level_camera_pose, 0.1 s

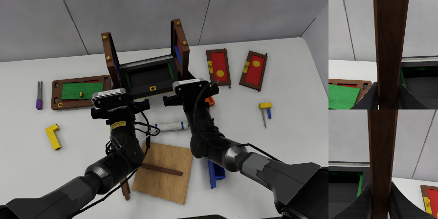R 57 597 339, -21 24 95, 97 -5 23, 16. L -118 595 297, -18 33 93, 98 0 19, 16. Camera 760, 0 93 37, 100 -1 0
R514649335479524595597495523016 L471649324482533593598500519016

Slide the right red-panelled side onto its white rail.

R515648334481524595598496521000 L471649324483533593599502517000
